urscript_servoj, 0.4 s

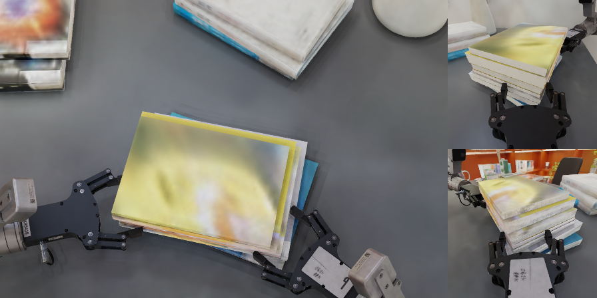R joints -15 28 -20 -103 16 -7 49, 301 2 59, 28 95 -10, 96 -29 0, 70. L joints 18 84 53 -107 -41 -53 -4, 257 208 56, 63 -76 -14, -77 -64 1, 69. Camera 120 3 801, 33 15 -93, 41 -91 0
servoj([-0.2533, 0.4885, -0.3424, -1.8036, 0.2759, -0.1193, 0.8616]) # right
rq_move(0) # right
servoj([0.3185, 1.4704, 0.9237, -1.8615, -0.7229, -0.9185, -0.0648]) # left
rq_move(2) # left

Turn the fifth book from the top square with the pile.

servoj([-0.2531, 0.4874, -0.3425, -1.8032, 0.2756, -0.1190, 0.8599]) # right
servoj([0.4008, 1.4607, 0.8293, -1.8614, -0.7233, -0.9104, -0.0790]) # left
